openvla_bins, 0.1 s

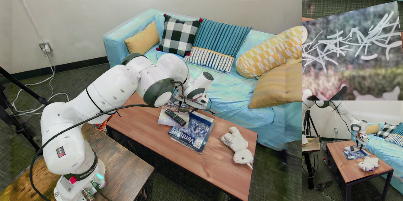R 232 72 1121, -19 61 76, 91 41 -10, 80. Camera 1369, 1 -68 -73

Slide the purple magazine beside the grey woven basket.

127 128 128 128 127 127 254
